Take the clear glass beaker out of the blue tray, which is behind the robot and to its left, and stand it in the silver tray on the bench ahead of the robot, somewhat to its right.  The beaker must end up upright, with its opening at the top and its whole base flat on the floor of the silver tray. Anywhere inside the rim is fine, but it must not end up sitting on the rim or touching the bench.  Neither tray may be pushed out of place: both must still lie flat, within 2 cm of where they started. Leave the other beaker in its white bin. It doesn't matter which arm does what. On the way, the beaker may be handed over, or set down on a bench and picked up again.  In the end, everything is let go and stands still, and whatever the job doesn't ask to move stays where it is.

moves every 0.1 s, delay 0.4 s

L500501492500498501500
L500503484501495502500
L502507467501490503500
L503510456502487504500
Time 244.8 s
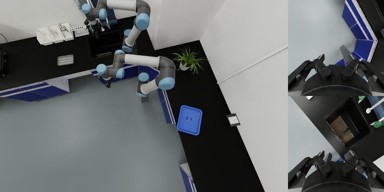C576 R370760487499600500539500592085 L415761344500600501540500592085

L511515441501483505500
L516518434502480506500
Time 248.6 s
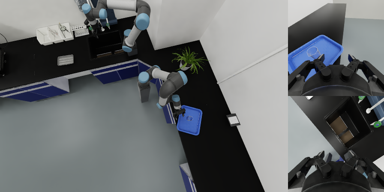C576 R370760487499600500539500592085 L603834261533564431409500458085

L521510508499494499500
L515508506499495499500
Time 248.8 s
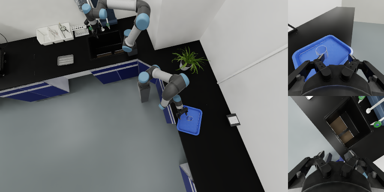C576 R370760487499600500539500592085 L614838263542561433415500447085

L506506504
L502504503
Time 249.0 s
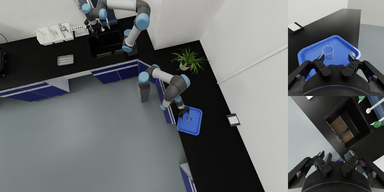C576 R370760487499600500539500592085 L622840265548559435420500440085

L499503501
L499503501
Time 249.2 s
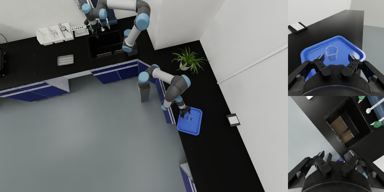C576 R370760487499600500539500592085 L626841266551558436422500437085

L499503501
L499503502
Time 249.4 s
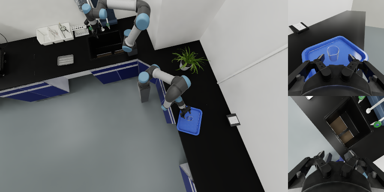C576 R370760487499600500539500592085 L627842267553557437423500436085

L500502501
hold
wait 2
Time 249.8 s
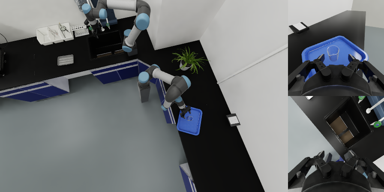C576 R370760487499600500539500592085 L627842267553557437423500436085

L503512503
L506523505
L514536498
L520540490
L522535483
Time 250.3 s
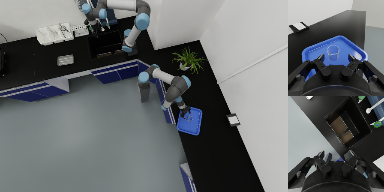C576 R370760487499600500539500592085 L627843267553557437423500436085

L519526483
L514515485
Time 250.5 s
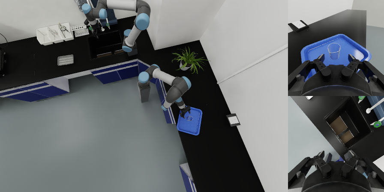C576 R370760487499600500539500592085 L628848268553557437423500436085

L510511488
L506506493
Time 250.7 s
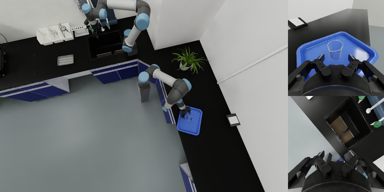C576 R370760487499600500539500592085 L632855265553557437423500436085

L504505495
L502502498
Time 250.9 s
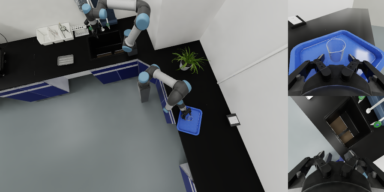C576 R370760487499600500539500592085 L635860262553557437423500436085

L501501498
hold
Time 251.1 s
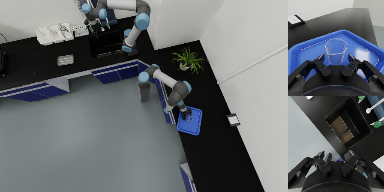C576 R370760487499600500539500592085 L637861261553557437423500436085

hold
hold
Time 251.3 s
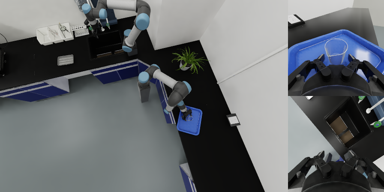C576 R370760487499600500539500592085 L638862260553557437423500436085

hold
L500500500500500500460
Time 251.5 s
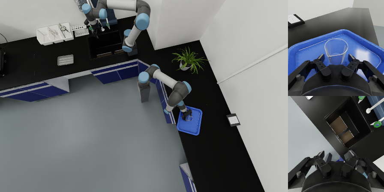C576 R370760487499600500539500592085 L638862260553557437423500436085

L500500500500500500460
L500500500500500500460
L500500500500500500460
L500500500500500500460
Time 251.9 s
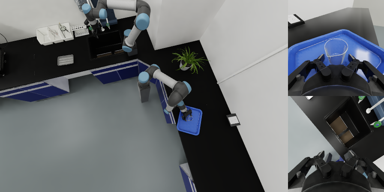C576 R370760487499600500539500592085 L638862260553557437423500436085

L500500500500500500460
L500500500500500500460
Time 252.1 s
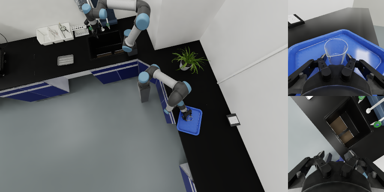C576 R370760487499600500539500592085 L638862260553557437423500436063

L500500500500500500460
hold
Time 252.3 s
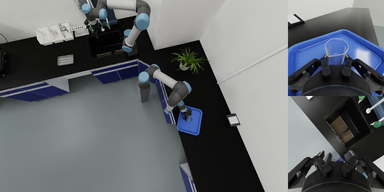C576 R370760487499600500539500592085 L638862260553557437423500436054

hold
hold
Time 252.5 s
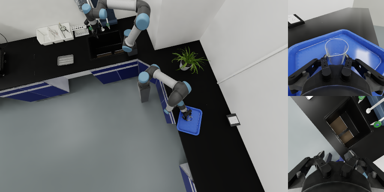C576 R370760487499600500539500592085 L638862260553557437423500436054

hold
L499494500
L499488500
L496475498
L494466496
L481456490500502500490
L470452486500504500490
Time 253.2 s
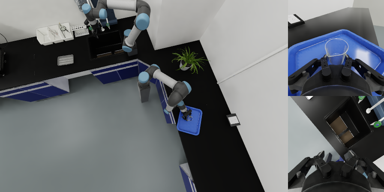C576 R370760487499600500539500592085 L638862260553557437423500436054

L451454478499510500490
L441459475499514500490
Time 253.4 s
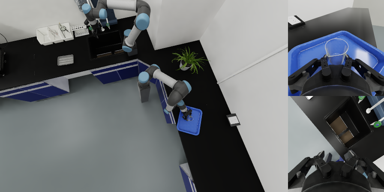C576 R370760487499600500539500592085 L637858260553558437423500436054

L432467473499519500490
L430471473499520499490
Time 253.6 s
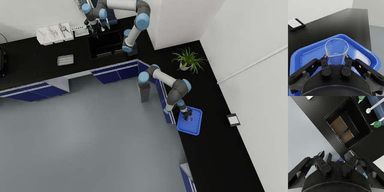C576 R370760487499600500539500592085 L635853259552558437423500436054

L427476474499522499490
L426478475499521499490
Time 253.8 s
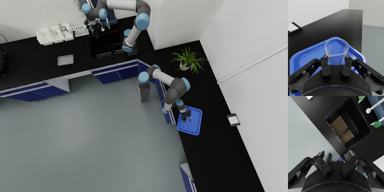C576 R370760487499600500539500592085 L624843254547558434419500442054

L425479477500521500490
L425480478499521500490
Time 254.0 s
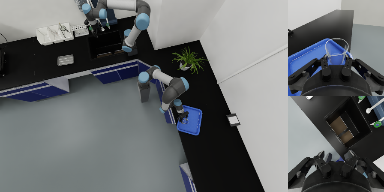C576 R370760487499600500539500592085 L611838249539558428412500452054

L424481482499522500490
L423483484499522499490
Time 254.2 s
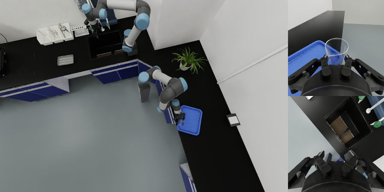C576 R370760487499600500539500592085 L601835246531558425408500462054

L422483488499521499490
L422484489499521499490
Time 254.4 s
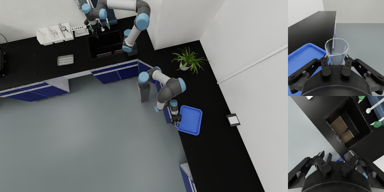C576 R370760487499600500539500592085 L587832242521558421403500474054

L421485493499521500490
L421486495500522500490
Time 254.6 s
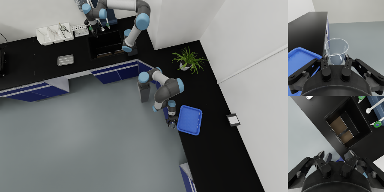C576 R370760487499600500539500592085 L570828238507558419400499492054

R498501497500497501500 L421487499500522500490
R495501494501494502500 L421487501499522500490
